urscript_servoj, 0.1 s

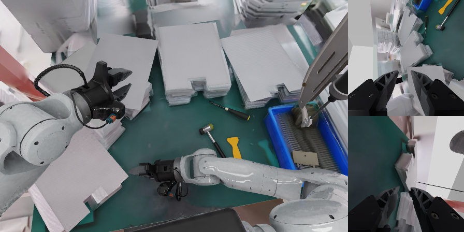R joints -78 -45 26 -117 -64 -14 7, 245 111 66, 20 93 -32, 6 31 95, 29. L joints 48 -33 -62 -134 13 18 -60, 422 53 342, 62 -61 -49, -40 29 -87, 30. Camera 97 0 790, 40 -9 -91, -21 -98 0
servoj([-1.3683, -0.7893, 0.4491, -2.0476, -1.1201, -0.2449, 0.1173]) # right
rq_move(162) # right
servoj([0.8405, -0.5793, -1.0880, -2.3408, 0.2282, 0.3142, -1.0491]) # left
rq_move(158) # left

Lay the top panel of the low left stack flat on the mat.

servoj([-1.3723, -0.8607, 0.4322, -1.9634, -1.1587, -0.2484, 0.0341]) # right
rq_move(158) # right
